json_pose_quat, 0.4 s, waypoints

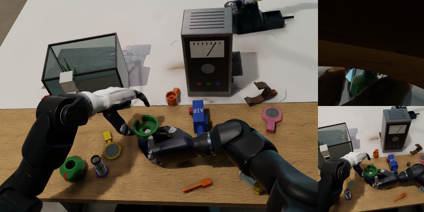R 449 22 25, 55 76 -35, -84 51 -19, 49, tips -18 68 182, -20 139 190, -26 87 129, -44 91 126, -64 96 121. L 455 41 95, -9 -46 -88, 97 -23 2, 74, tips 9 81 159, 8 177 161, 19 114 109, 37 109 105, 54 114 103. Camera 12 -189 710, 60 23 -76, 19 -97 -14
{"right": {"position": [0.449, 0.022, 0.025], "rotation": [0.533, -0.448, 0.687, 0.207], "gripper": 0.049, "thumb": [-0.018, 0.068, 0.182], "index": [-0.020, 0.139, 0.190], "middle": [-0.026, 0.087, 0.129], "ring": [-0.044, 0.091, 0.126], "little": [-0.064, 0.096, 0.121]}, "left": {"position": [0.455, 0.041, 0.095], "rotation": [0.156, 0.762, 0.601, -0.183], "gripper": 0.074, "thumb": [0.009, 0.081, 0.159], "index": [0.008, 0.177, 0.161], "middle": [0.019, 0.114, 0.109], "ring": [0.037, 0.109, 0.105], "little": [0.054, 0.114, 0.103]}}

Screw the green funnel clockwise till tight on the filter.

{"right": {"position": [0.447, 0.019, 0.017], "rotation": [0.521, -0.452, 0.695, 0.202], "gripper": 0.000}, "left": {"position": [0.452, 0.030, 0.081], "rotation": [0.169, 0.733, 0.631, -0.188], "gripper": 0.079, "thumb": [0.009, 0.080, 0.159], "index": [0.008, 0.176, 0.161], "ring": [0.036, 0.109, 0.105]}}
